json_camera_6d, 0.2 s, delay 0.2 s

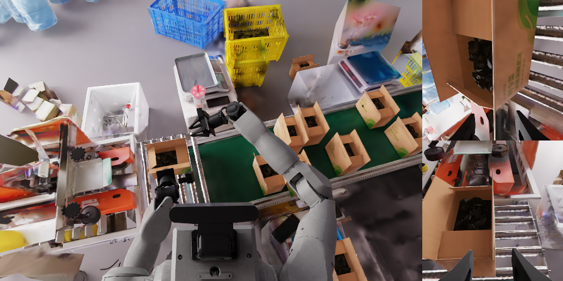R -82 -41 1194, -88 38 29, -20 -84 51, 35. L -183 140 1128, -16 -23 96, 15 95 26, 36. Camera 1418, -1 -47 -88
{"right": {"position": [-0.082, -0.041, 1.194], "rotation": [-0.433, -0.390, -0.812, -0.199, -0.838, 0.508], "gripper": 0.035}, "left": {"position": [-0.183, 0.140, 1.128], "rotation": [0.975, -0.188, 0.121, 0.152, 0.954, 0.258], "gripper": 0.036}}

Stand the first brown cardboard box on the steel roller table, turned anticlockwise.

{"done": true}
